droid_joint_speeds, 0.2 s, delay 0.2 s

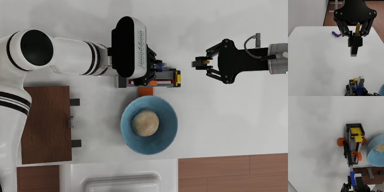R joints 90 85 -58 57 -115 -67 219, 371 -64 220, -2 71 -70, -100 -4 -2, 13. L joints -42 -104 107 43 -99 -68 95, 367 22 159, 2 -77 -64, -100 -2 0, 12. Camera 303 205 854, 0 -22 -98, 1 -98 22

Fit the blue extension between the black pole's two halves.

[0.00, 0.00, 0.00, 0.00, 0.00, 0.00, 0.00, 1.00, -0.02, -0.04, -0.01, -0.12, -0.01, 0.00, 0.10, 1.00]
